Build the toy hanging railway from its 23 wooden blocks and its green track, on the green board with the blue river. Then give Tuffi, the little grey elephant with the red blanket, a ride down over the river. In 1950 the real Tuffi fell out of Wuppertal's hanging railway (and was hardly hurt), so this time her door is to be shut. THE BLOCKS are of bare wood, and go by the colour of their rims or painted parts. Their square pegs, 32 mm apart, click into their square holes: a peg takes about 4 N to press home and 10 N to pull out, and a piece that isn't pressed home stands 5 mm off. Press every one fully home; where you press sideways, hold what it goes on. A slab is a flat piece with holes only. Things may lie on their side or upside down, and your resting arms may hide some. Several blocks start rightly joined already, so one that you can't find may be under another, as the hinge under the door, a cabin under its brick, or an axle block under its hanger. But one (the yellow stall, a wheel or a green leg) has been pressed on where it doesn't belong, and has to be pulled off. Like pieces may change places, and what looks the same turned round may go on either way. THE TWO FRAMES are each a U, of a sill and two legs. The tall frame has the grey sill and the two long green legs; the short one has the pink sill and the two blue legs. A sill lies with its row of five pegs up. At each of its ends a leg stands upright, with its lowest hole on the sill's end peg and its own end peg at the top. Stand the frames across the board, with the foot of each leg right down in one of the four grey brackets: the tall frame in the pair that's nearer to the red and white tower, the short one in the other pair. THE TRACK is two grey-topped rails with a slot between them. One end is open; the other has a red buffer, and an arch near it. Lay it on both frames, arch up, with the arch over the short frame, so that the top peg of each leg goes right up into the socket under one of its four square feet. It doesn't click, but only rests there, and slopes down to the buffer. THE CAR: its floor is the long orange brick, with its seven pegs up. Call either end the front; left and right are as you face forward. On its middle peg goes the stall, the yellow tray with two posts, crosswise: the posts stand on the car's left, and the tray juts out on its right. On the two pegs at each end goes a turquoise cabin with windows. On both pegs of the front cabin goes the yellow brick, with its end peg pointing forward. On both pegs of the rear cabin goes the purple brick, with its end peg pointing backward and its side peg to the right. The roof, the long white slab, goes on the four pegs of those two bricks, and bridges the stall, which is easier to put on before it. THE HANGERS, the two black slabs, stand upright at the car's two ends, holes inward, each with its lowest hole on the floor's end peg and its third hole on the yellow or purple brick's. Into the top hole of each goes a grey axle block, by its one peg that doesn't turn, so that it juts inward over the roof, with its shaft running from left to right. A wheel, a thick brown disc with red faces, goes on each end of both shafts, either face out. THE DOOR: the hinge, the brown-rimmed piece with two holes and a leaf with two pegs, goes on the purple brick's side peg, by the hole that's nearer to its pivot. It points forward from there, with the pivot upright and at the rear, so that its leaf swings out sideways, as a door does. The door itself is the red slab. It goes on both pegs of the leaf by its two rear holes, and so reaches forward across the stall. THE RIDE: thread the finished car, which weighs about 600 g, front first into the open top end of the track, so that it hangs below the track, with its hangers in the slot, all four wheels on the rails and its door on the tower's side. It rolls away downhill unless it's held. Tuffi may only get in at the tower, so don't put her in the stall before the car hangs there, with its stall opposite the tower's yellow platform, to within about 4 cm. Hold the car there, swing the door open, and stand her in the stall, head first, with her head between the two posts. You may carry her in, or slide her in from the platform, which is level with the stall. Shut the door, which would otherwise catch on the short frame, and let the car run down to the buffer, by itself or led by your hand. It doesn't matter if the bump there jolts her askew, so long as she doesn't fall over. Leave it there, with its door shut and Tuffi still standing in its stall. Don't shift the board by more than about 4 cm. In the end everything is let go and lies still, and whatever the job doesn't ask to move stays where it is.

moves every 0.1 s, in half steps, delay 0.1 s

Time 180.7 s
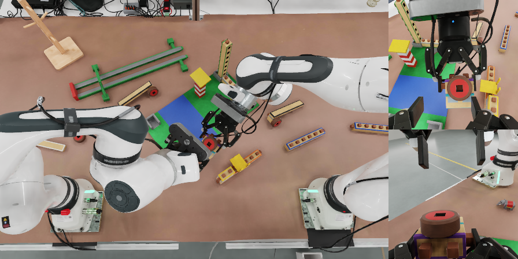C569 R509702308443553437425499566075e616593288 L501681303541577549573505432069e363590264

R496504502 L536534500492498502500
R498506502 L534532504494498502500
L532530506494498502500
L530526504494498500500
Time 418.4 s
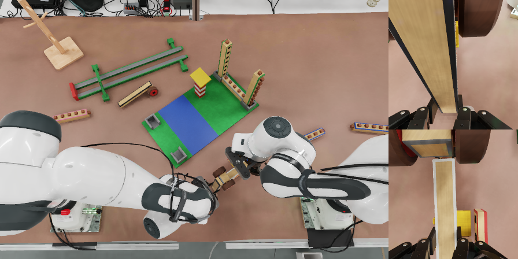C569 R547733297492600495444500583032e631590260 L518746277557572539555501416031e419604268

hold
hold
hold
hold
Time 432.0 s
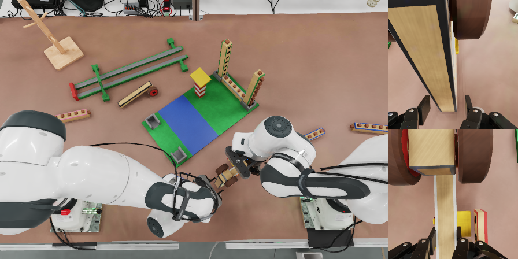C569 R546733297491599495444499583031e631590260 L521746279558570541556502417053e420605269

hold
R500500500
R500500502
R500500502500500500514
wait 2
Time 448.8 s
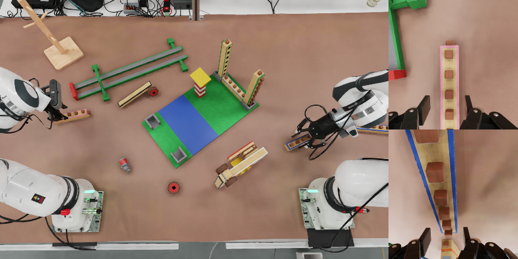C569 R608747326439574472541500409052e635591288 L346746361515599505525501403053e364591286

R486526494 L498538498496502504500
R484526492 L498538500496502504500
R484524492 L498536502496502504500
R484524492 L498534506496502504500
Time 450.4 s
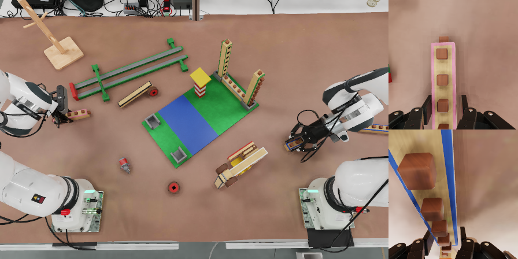C569 R603754324439574472541500409043e635594297 L347755360514599504524501403043e371595298

R500504498 L498506504
L500504500
hold
hold
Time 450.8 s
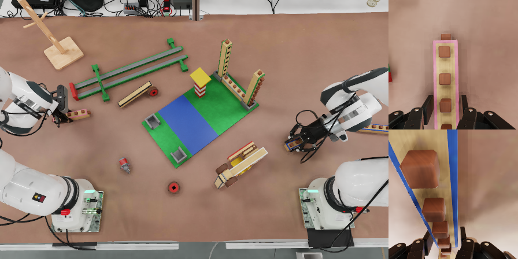C569 R603755323440575472543500410043e634594297 L346756361513599503524500403043e371596300

R502498500500504500493 L504498500500498500493
R502498500500502500493 L502496500500498500493
R502498498500502500493 L502496500500498500493
L502496500
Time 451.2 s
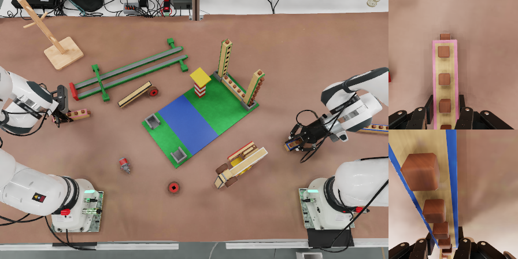C569 R603755324440575472542500409036e634594297 L346756360513599503524500403036e371596301

L502496500
L502496500
L502496500
L502496500
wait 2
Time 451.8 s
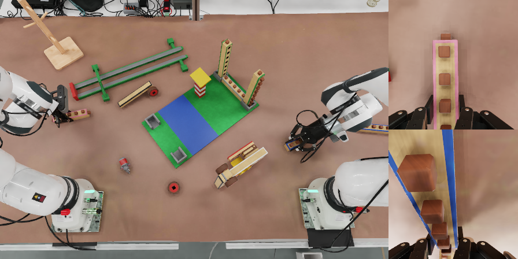C569 R603755323440575472541500409036e635594297 L346756360513599503525500403036e371596301

R498498500500500500492 L502496500500502500492
R500498502500500500492 L502496500500502500492
R500498502500500500493 L500496500500502500492
hold
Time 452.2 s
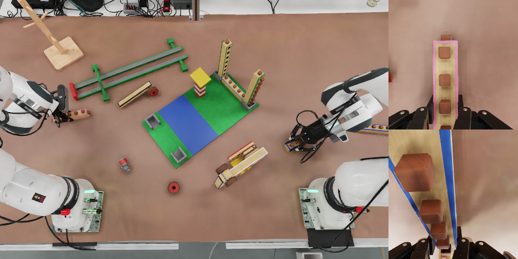C569 R603755323440575472541499409032e635594297 L346756361513599503524500403032e371596301

hold
hold
hold
hold
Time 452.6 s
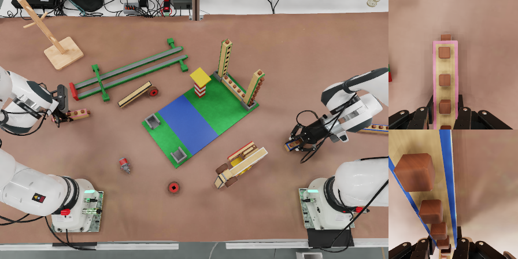C569 R603755323440575472541499409032e635594297 L346756361513599503524500403032e371596300

hold
hold
R500498502500500500467 L500502496500500500467
hold
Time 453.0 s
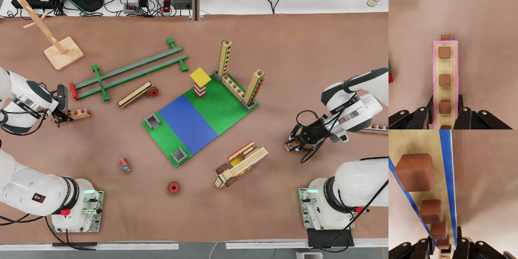C569 R603755323440575472541499409032e635594297 L346756361513599503524500403032e371596300

hold
hold
hold
hold
hold
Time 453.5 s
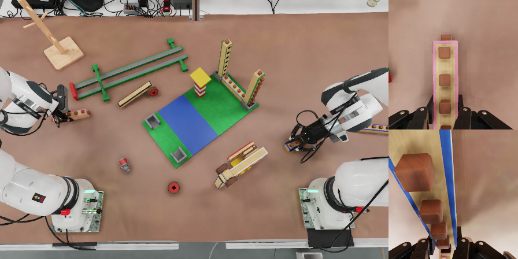C569 R603755323440575472541499409032e635594297 L346756360513599503524499403032e371596300

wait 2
R500496502 L500496502
R500492502 L500494502
R500486502 L500488502
R500478502 L500480502
R498468500 L500472500
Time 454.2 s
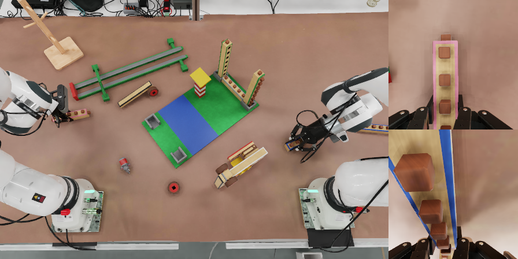C569 R603755323440575472541499409032e634593297 L346755360513599503524499403032e371595299

R498460498 L502466500
R500460494 L506466498
R502462490 L508468498
R502472486 L510478498
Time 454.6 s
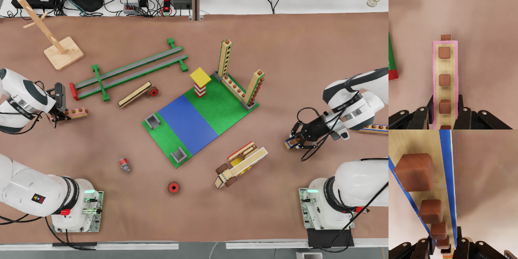C569 R603751325440575473540499408032e634592293 L345752361512599503524500403032e368594295

R504480484 L508486498
R504486484 L508494498
R504490484 L506498498
R504492484
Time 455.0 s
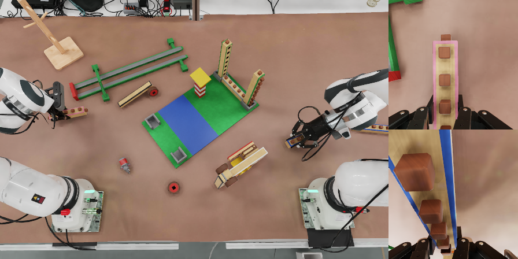C569 R603749325440575473540500408032e633591289 L346749360513599504524500403032e367593291

R504492486
R504492488
R504492494
R504494498
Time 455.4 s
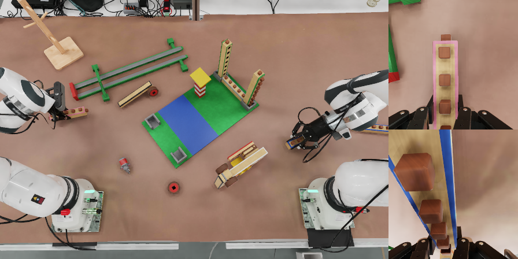C569 R603749323440575472542499409032e633591288 L347750360513599503524500403032e367592291

R504496500
hold
hold
hold
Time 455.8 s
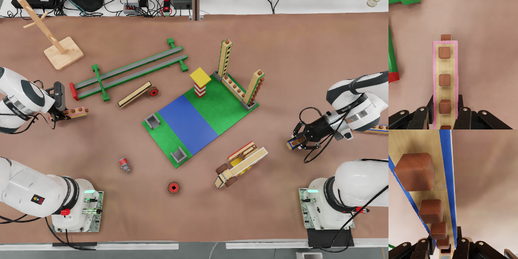C569 R603748323440575472541500409032e633591286 L347749360513599503524500403032e367592291

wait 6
R498484502500498500490 L500484502
R496464502500496502490 L504468500
R486440510504488506490 L530452494494500498490
R480418520510480508490 L558440491490500494490
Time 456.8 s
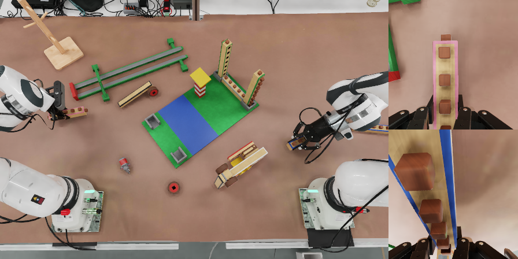C569 R603746322440574470543499410032e633591285 L346748360512599501523498403032e366592288

R474412528514474510490 L580440485486502490490
R472414528516472510490 L592442483484504490490
R472426526514472510490 L590452483484504492490
R468434520514472512490 L590458485482504494490
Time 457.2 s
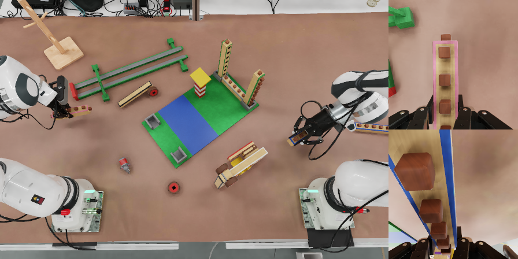C569 R600735324439572466554505416032e631590275 L357739358516598493522489403032e362590278

R464438516514470514490 L590462485482504496490
R460442514514468514490 L590462485480506496490
R458442514514466516490 L590462487480506496490
R456442514516466518490 L592462487478506496490
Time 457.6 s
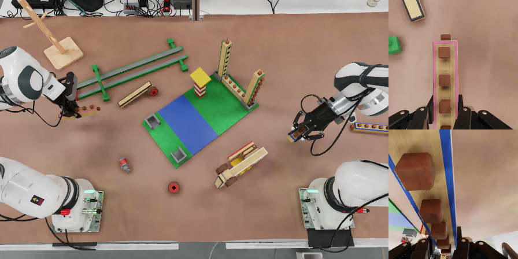C569 R596726325440569461563512423032e630590269 L369733354519597483520479404032e361590274

R456444514516468518490 L594462487480504494490
R456444512516468520490 L598462487478504492490
R456444510516468520490 L606462487478504490490
R456444508516468520490 L606462487478502490490
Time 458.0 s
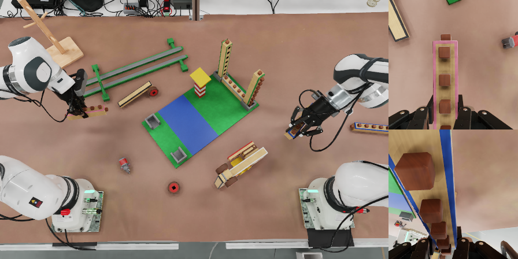C569 R591718325439566456571521433032e630590268 L381727351519594472517468407032e363590274

R456444508518468520490 L608464487478502490490
R454444508518468522490 L610466487478502490490
R454444508518468522490 L608470489476502490490
R452444508516470524490 L608472489476502490490
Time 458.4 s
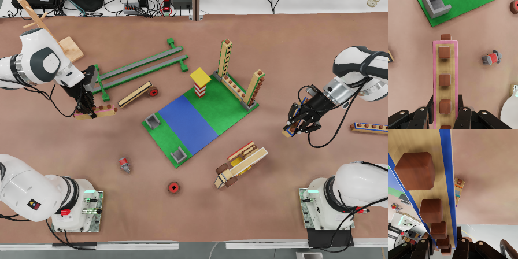C569 R586710325440563451577531445032e630590266 L394720348522590462514458410032e364590275

R450444507516470524490 L610476491474502492490
R448444509516472524490 L608480493474504492490
R444444509516472526490 L612480493474504492490
R442444509518472528490 L614480495474504492490
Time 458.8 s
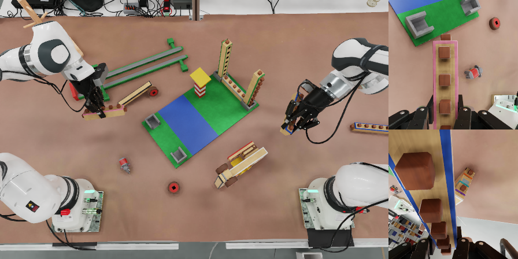C569 R582703324441560446581541457032e630590266 L406714345524584452510449415032e367590277

R440444509516474530490 L614482495474502490490
R436444511516476532490 L614480493472502490490
R432442513516476534490 L616480493472502490490
R432444513516476534490 L614480493472502490490
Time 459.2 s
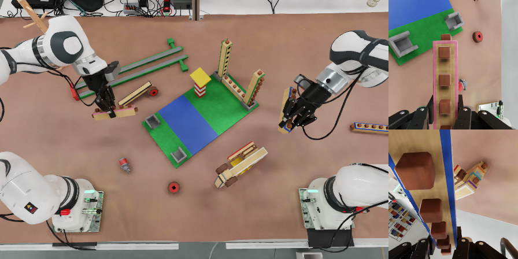C569 R577696323442557442580552470032e631590266 L419708342526577442507439421032e372590282

R430444515514478534490 L618480493474504490490
R428446515514478536490 L620480493474504490490
R428448517512478536490 L620482491474502490490
R428450517512478536490 L620482491472502488490
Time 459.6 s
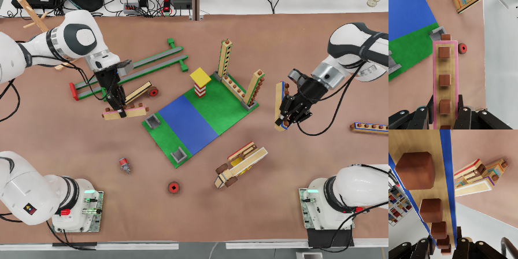C569 R571689322442553438576563482032e631590266 L432702339527569433503430428032e378592287

R426450519512478538490 L620482491472502488490
R426452521510478538490 L620482491472502488490
R424454525510478538490 L622482491472502488490
R422456527508478540490 L624480489472502488490
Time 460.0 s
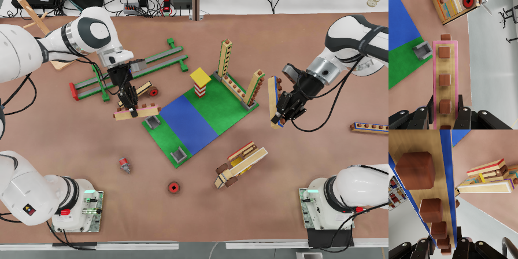C569 R565682322442550436569572494032e631590266 L444696336529560425499422437032e383594292

R422458527508480540490 L622480489472502488490
R420458529508480540490 L622480489472502488490
R418460533508480542490 L624480489472500488490
R418460533508480542490 L622482489472500488490
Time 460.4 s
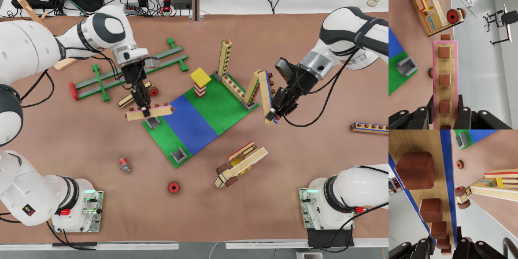C569 R559676322442545432558581504032e630590270 L457690333529550419495416446032e389596297

R414462539508482542490 L624482489470500486490
R410466545508482542490 L624482487470500486490
R410470547508482542490 L620482489470500486490
R399474551508482544490 L620482489470502486490e551552563
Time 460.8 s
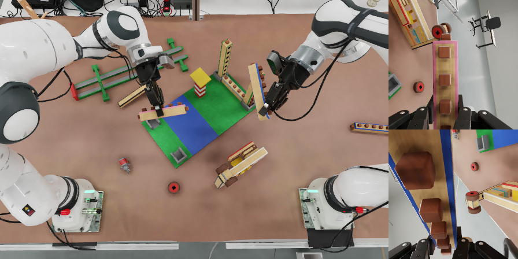C569 R551671325442541430545588513032e629590276 L470684330530539413491411456032e395600301

R395480553508484542490 L616484489472500486490e547552560
R399484551506486540490 L608486493472500486490
R404492543504490532490 L594488497474498488490
R412500535502494526490 L580492501476498488490
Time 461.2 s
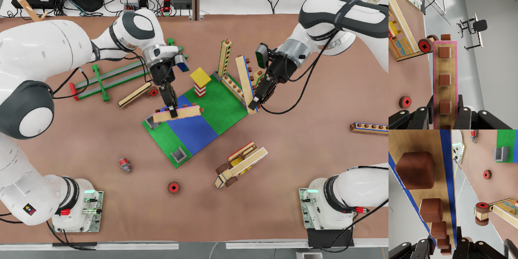C569 R542668329442536427531593521032e627591284 L483680327530530409487407465032e399604306

R418504527500498520490 L570494503480496488490
R424506523502500518490 L564496505482496488490
R434506523502502516490 L554500505484496490490
R438504523502502514490 L552500505484496490490
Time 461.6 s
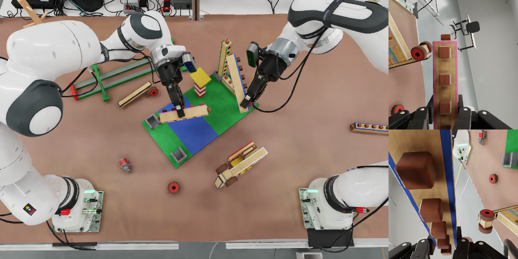C569 R536668329443533425527594521032e625592290 L488678326529525408485406470032e402606308

R440504521502502514490 L552500505484494490490
R440506521500502514490 L554500503484494490490
R438508521500504514490 L554502503484494490490
R436508521500504512490 L552502503484496490490
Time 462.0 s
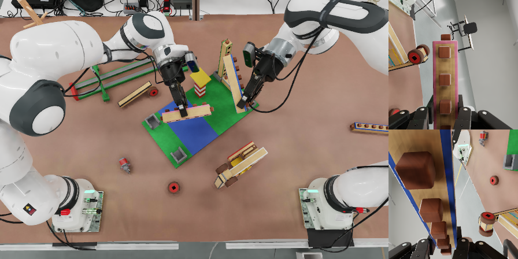C569 R533668329443533425526594522032e625592290 L490676326529523407484405472032e403607309

R442508521500504512490 L548504504484496492490
R448504521500504512490 L544506506486496492490
R452502524500504512490 L540508506488494492490
R454502524500504512490 L538508506488494492490
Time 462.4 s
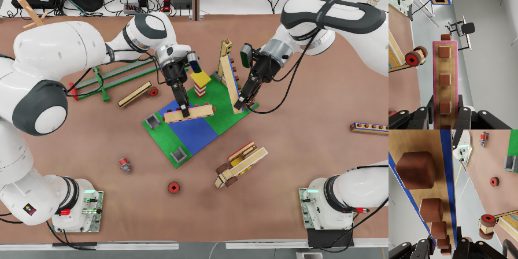C569 R531669329443534425526594522032e624592291 L492675325529521407484405474032e404608309

R454502524498504512490 L538508506488494492490
R454502524498504512490 L538508506488494492490
R462506520498502510490 L532512506490496494490
R474508514500500508490 L524512506492498496490
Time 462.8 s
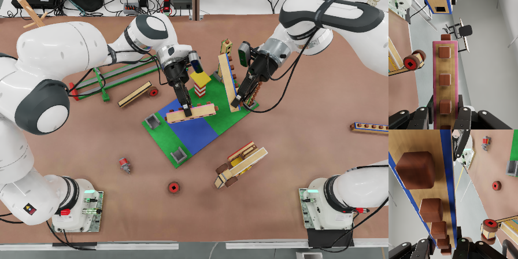C569 R528668331441532426524595522032e623593292 L494675325531518407482404476032e404609311

R488506508 L514508504
R498502504 L506502504
R502496500 L498496500
R504494496 L494492498
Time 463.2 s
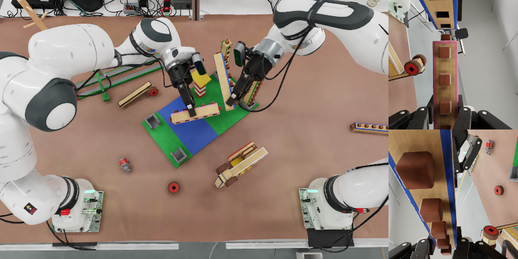C569 R525670332440530425521596521032e622594297 L497678326532514406481404479032e406612313

R506494496 L494492496
R506494494 L494494494
R506496494 L494496494
R506496494 L494498494
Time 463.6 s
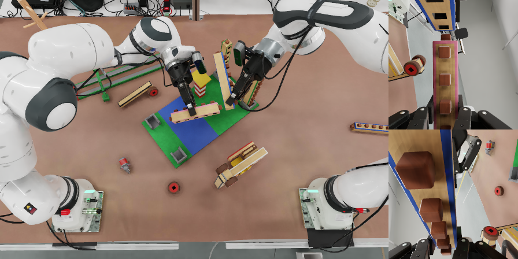C569 R525670333440530426520595522032e622594297 L497677327532514406481404479032e406612313

R506496494 L494498494
R506496494 L494500496
R506498494 L494502494
R506500494 L496504496
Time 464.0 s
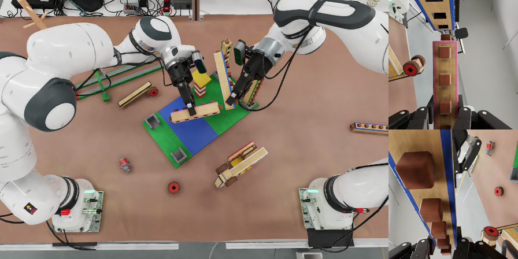C569 R525669333440530426520595522032e622594296 L497676326532514406481404479032e406612313

R506502494 L496504496
R504504496 L498504498
R504502500 L500504500
L500504502
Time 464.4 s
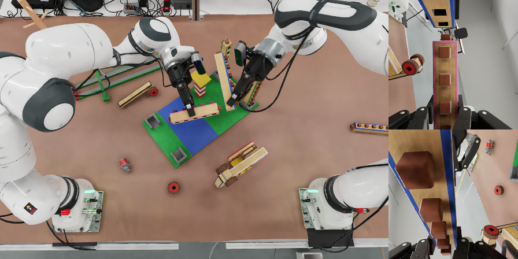C569 R525669332440530426521595522032e623594295 L496676326532514406481404479032e406612313

L500504502
L502504502
L502504502
L500504502
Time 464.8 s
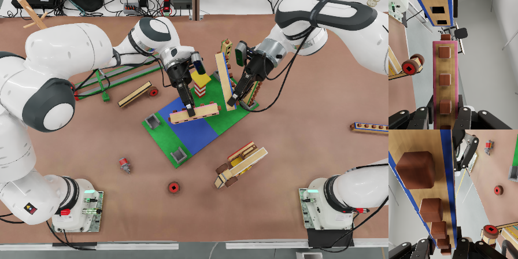C569 R526669332440530426521595522032e623594295 L497676326532514406481404479032e406611313

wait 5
R494498498
R492498494
R488498492500500502490
R484498490
R484500492
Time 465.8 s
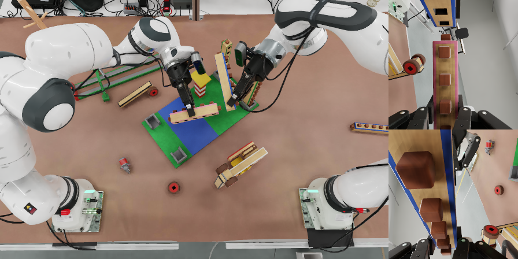C569 R525669331440530426521595522032e623594295 L496677326532515406481404479032e406611313

R484502494
R486504496
R486504498
R488504500
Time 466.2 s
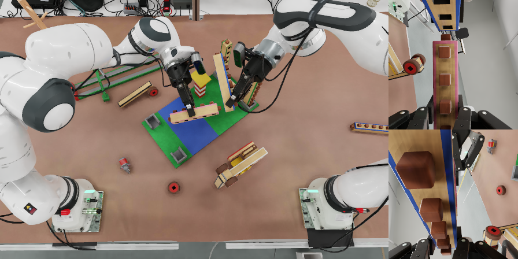C569 R524669330440529425520596522032e622594295 L496677326532515406481404479032e406611312

R488506500
R490506500
R490506502
R490506500
R492506500
R496504500
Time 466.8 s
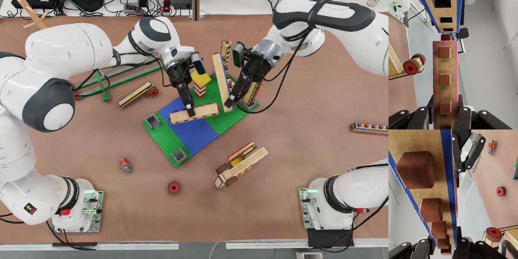C569 R523669330440530426520595522032e622594295 L496677326532515406481404479032e406611312

hold
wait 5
R500502500500502502490
R498504500
R498504500
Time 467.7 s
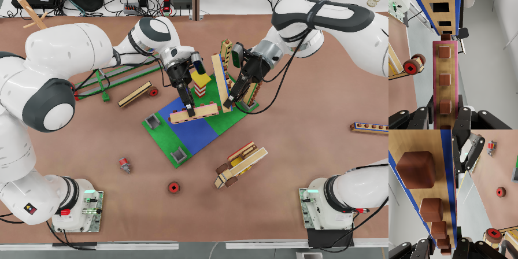C569 R522669330439530426520595522032e622594295 L496677326532515406481404479032e406611312

hold
R498502498
hold
R496502498
R496502498
R496502498
R494502498
R494502498
R494502496
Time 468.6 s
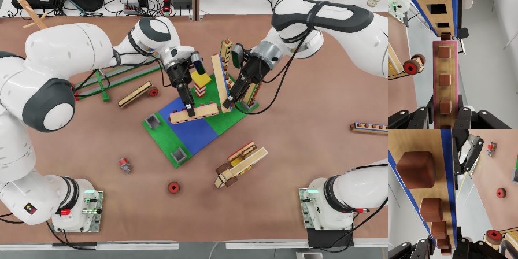C569 R522670330439529427520596521032e622594295 L496677326532515406481404479032e406611312

R492502498
R492502498
R490504500
R490504500
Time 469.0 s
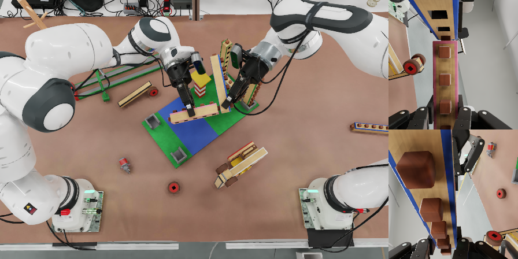C569 R521670330439530427520595522032e622594294 L496677326532515406481404479032e406611312

R492502500
R494502500
R496502500
R496502500
R496502500
R496502500
R496502500
R496502500
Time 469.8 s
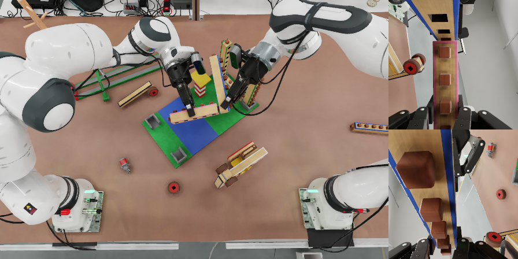C569 R520670330439530427520595522032e622594295 L496677326531515406481404478032e406611312

hold
hold
L504498502
L504498502
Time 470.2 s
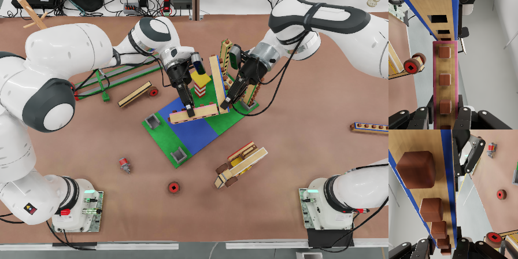C569 R520670330439529427520596522032e622594295 L496677326531515406481404478032e406611312

L504498502
R496498502 L504498502
R494498502 L504498502
R490500500 L508496502
R486502500500500502490 L514494502
R482502500 L520494504500498498490
R478504500 L524492504
R478504498 L526494504
